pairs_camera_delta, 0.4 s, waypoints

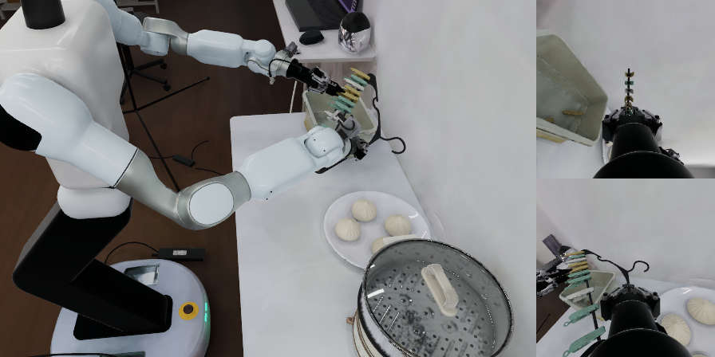R 302 -104 1253, 58 -9 81, 56 77 -31, 6. L 238 -278 1330, 87 47 -15, 7 -41 -91, 20. Camera 974, 0 -73 -69

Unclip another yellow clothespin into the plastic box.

R: position x=-1 y=+0 z=+0 rotation rx=-0.3 ry=-0.1 rz=-0.5 grip=-6 | L: position x=-12 y=-5 z=+1 rotation rx=-0.1 ry=+0.1 rz=+0.5 grip=-20
